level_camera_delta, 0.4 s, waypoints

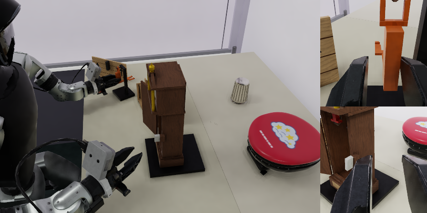R -59 459 414, 65 -1 76, 76 0 -65, 21. L -171 605 928, 84 2 55, 55 0 -84, 23. Camera 679, 0 63 78, 100 1 0

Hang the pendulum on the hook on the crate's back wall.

R500500500500500500501 L480490469501505498493
